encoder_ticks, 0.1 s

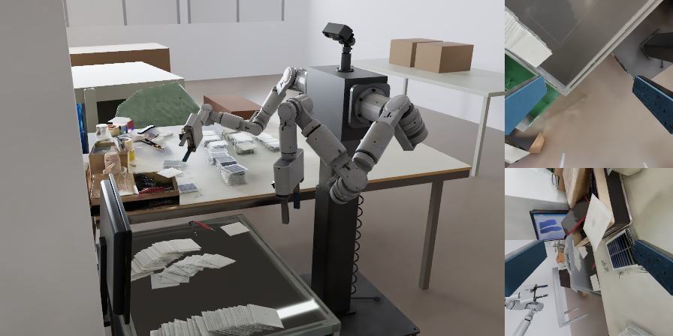R joints -75 55 122 -71 84 96 5, 545 -464 212, 55 71 -44, -19 -41 -89, 94. L joints -142 -66 125 -107 -64 133 -14, 404 423 275, -7 0 -100, -69 -73 5, 94. Camera 985 1678 921, -32 -88 -34, -94 34 0
1198,2678,3441,1246,3000,3141,2108,94,435,1296,3469,826,1321,3557,1888,94

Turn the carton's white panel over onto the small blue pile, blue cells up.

1177,2783,3441,1312,3037,3037,2030,94,435,1296,3469,826,1321,3557,1888,93
